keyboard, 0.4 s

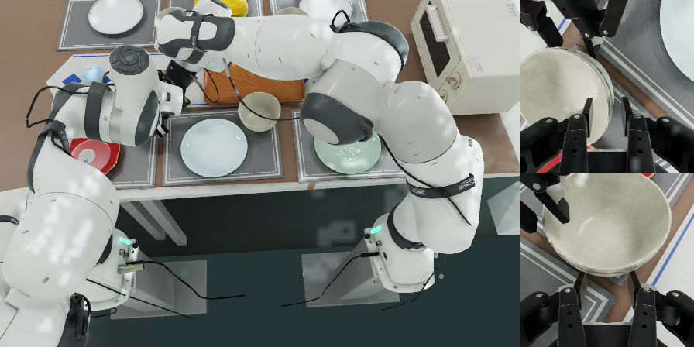R -285 891 601, -53 75 -40, -60 0 80, 46. L -295 852 523, -18 97 18, 67 25 -70, 32. Camera 931, 0 91 41, 100 0 0

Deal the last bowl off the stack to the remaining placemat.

L> a1 x1
